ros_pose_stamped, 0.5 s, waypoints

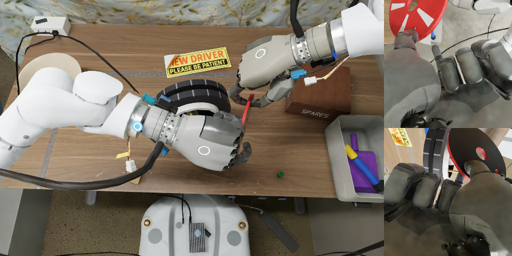R 438 -121 339, -4 -5 -100, -39 -92 6, 4, tips -29 -165 228, -29 -177 229, -9 -152 134, 12 -153 130, 32 -156 123. L 355 -85 336, 55 -58 -60, -48 -81 34, 32, tips -54 148 228, -55 192 229, -23 155 128, -2 156 126, 18 165 120. Camera 163 4 823, 41 0 -91, 0 -100 0
right_pose: {position: {x: 0.4385, y: -0.1209, z: 0.3393}, orientation: {x: 0.979, y: -0.202, z: -0.013, w: 0.026}}
right_gripper: {position: 0.0041}
right_thumb: {thumb_x: -0.0290, thumb_y: -0.1650, thumb_z: 0.2285}
right_index: {index_x: -0.0288, index_y: -0.1767, index_z: 0.2286}
right_middle: {middle_x: -0.0095, middle_y: -0.1518, middle_z: 0.1340}
right_ring: {ring_x: 0.0120, ring_y: -0.1532, ring_z: 0.1296}
right_little: {little_x: 0.0321, little_y: -0.1561, little_z: 0.1232}
left_pose: {position: {x: 0.3545, y: -0.0854, z: 0.3363}, orientation: {x: 0.879, y: -0.165, z: 0.362, w: 0.264}}
left_gripper: {position: 0.0316}
left_thumb: {thumb_x: -0.0538, thumb_y: 0.1483, thumb_z: 0.2275}
left_index: {index_x: -0.0546, index_y: 0.1921, index_z: 0.2292}
left_middle: {middle_x: -0.0231, middle_y: 0.1555, middle_z: 0.1276}
left_ring: {ring_x: -0.0022, ring_y: 0.1563, ring_z: 0.1260}
left_little: {little_x: 0.0184, little_y: 0.1645, little_z: 0.1195}

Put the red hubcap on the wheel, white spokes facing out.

right_pose: {position: {x: 0.4384, y: -0.1206, z: 0.3394}, orientation: {x: 0.979, y: -0.202, z: -0.013, w: 0.027}}
right_gripper: {position: 0.0000}
right_thumb: {thumb_x: -0.0293, thumb_y: -0.1646, thumb_z: 0.2287}
right_index: {index_x: -0.0289, index_y: -0.1769, index_z: 0.2287}
left_pose: {position: {x: 0.3710, y: -0.1018, z: 0.3194}, orientation: {x: 0.877, y: -0.170, z: 0.396, w: 0.210}}
left_gripper: {position: 0.0266}
left_thumb: {thumb_x: -0.0533, thumb_y: 0.1494, thumb_z: 0.2273}
left_index: {index_x: -0.0537, index_y: 0.1895, index_z: 0.2287}
